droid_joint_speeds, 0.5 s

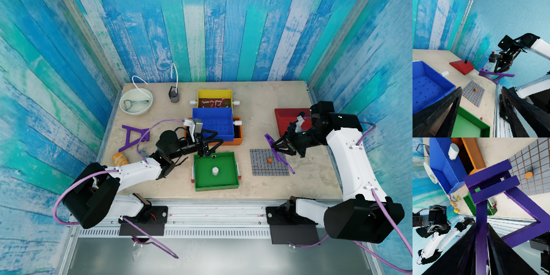R joints -6 71 67 -81 -39 24, 213 -219 215, 14 62 -77, -41 -67 -61, 16. L joints -38 78 28 51 34 -32, 245 -2 233, 31 -95 2, -81 -26 53, 68. Camera -108 22 852, 49 3 -87, 1 -100 -2

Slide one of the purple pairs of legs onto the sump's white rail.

[0.26, -0.05, 0.10, 0.15, -0.27, 0.73, 1.00, -0.15, 0.08, -0.01, 0.16, -0.11, 0.00, 0.25]
